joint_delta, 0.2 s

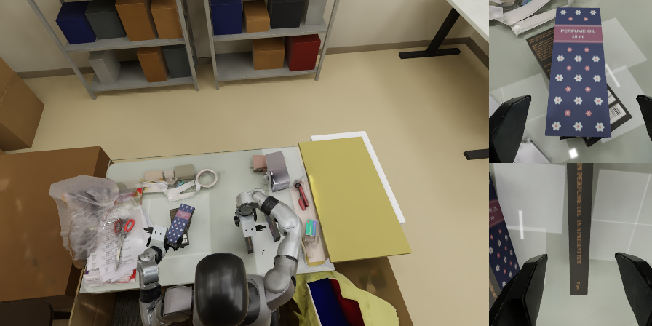R joints -86 -37 78 29 -9 -53 75, 278 -68 106, -7 -1 -100, -11 99 0, 53. L joints 0 34 25 -37 -10 67 -45, 260 222 108, 71 -31 -63, -39 -92 1, 81. Camera -89 -46 1124, 54 -4 -84, -9 -100 -2

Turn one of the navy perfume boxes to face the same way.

R534521503519437502451495 L501500500500500500500500
